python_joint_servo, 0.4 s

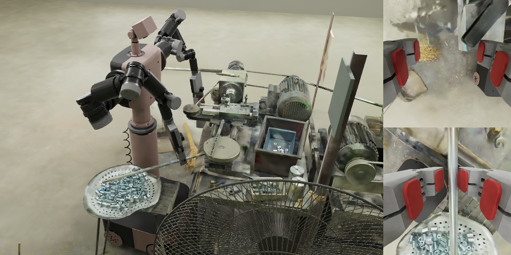R joints 27 89 120 94 -56 25 22, 303 -150 129, 18 14 -97, 64 -77 0, 27. L joints 97 -16 131 119 104 31 -36, 138 613 -20, 18 -5 -98, 4 -100 6, 106. Camera 851 -1469 1318, -29 77 -56, 94 35 0
right.servo_j([0.470, 1.552, 2.089, 1.633, -0.981, 0.434, 0.375])
right.gripper.move(0.027)
left.servo_j([1.685, -0.275, 2.287, 2.075, 1.813, 0.533, -0.624])
left.gripper.move(0.106)

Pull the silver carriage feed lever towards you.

right.servo_j([0.483, 1.603, 2.091, 1.638, -0.938, 0.419, 0.458])
right.gripper.move(0.026)
